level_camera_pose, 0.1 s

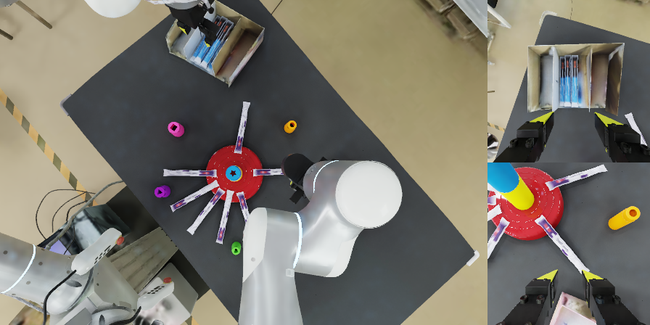R 158 767 -5, -9 99 6, 62 1 79, 34. L -118 692 365, 0 100 0, 86 0 -51, 59. Camera 845, 0 100 5, 100 0 0
R539692249491599506562501579034 L470673341500600500586500449059

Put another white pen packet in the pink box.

R537693250490599506549500587035 L470673341500600500586500449060
